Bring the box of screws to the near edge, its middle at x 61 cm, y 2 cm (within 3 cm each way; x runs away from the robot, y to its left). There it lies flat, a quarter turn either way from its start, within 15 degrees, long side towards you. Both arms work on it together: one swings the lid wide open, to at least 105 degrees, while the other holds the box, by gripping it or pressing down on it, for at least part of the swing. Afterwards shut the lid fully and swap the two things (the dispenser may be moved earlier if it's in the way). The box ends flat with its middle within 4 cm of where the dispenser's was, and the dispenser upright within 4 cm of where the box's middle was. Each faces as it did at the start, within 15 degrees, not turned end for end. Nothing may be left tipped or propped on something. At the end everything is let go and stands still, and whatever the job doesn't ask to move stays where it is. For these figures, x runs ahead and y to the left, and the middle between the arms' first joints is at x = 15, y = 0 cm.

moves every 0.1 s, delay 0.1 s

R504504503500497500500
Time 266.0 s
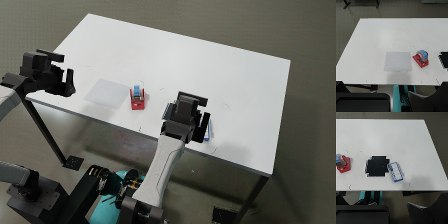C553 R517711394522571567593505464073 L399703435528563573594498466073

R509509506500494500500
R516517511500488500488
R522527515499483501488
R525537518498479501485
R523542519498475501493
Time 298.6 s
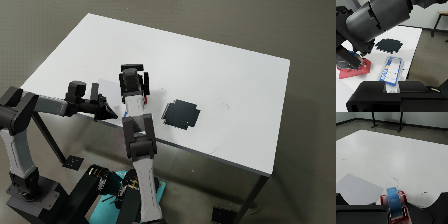C553 R460745474492550587600505506074 L442751438594533506508497400002

R501516493495499500500
R501516494495500500500
R501516494495500500500
R501516494495500499500
R501516494495500499500
R501515494495500500500
R501515494495500500500
R501510493495500500500
R500504493495500500500
R500498492495500500500
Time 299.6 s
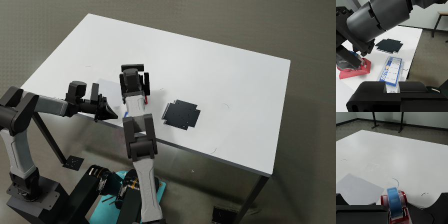C553 R460746474492550586600505506074 L442751438594533506508497400002

R500489493496500500500
R502476496501496500500
R503459502508493501500
R504457501509491501500
R505458499509490501500
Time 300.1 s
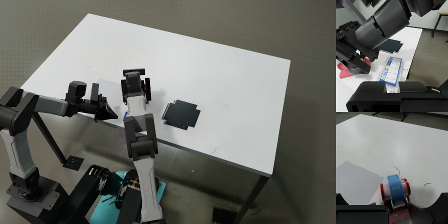C553 R461753469487560579599507512074 L442751438594533506508497400002

R506458498509490501500
R506458498509490500500
R507459498510490500500
R506459499510492499500
R504459502510495499500
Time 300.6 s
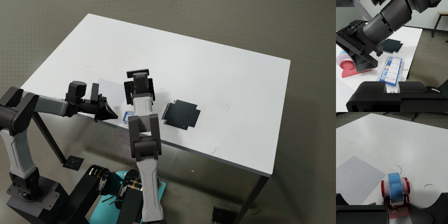C553 R463753466476560576597509524074 L442751438594533506508497400002

R502459504510498499500
R501459505510499499500
R501459505510500499500
R501459505510500499500
R501460506510500500500
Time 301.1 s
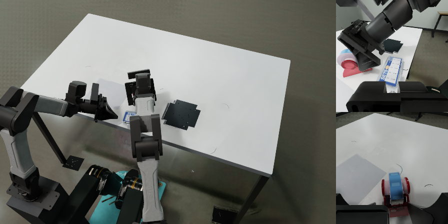C553 R464752465474560575596509526074 L442751438594533506508497400002

R500461508510501500500
R500465509509501500500
R500475508507501500500
R499487507505500500500
R499497505
